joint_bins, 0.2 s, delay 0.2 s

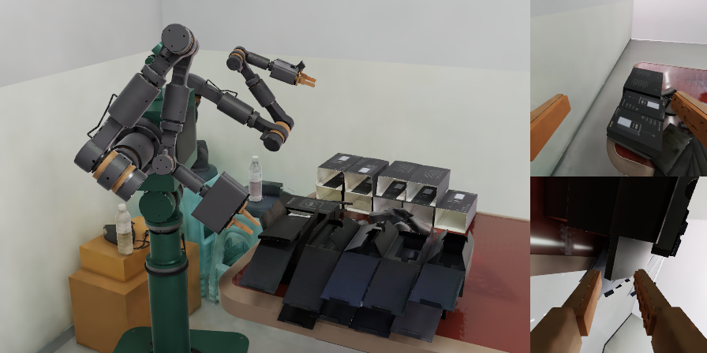R joints 51 104 82 151 -4 -64 -78, 331 -316 178, 81 -6 -58, 59 7 81, 23. L joints -151 -95 120 -149 14 143 -17, 457 403 422, 94 -1 -35, -1 -100 -1, 72. Camera 525 -1775 855, -10 93 -34, 99 11 0

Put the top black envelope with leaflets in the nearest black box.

151 85 127 105 127 205 108 80 128 128 128 128 128 128 128 252
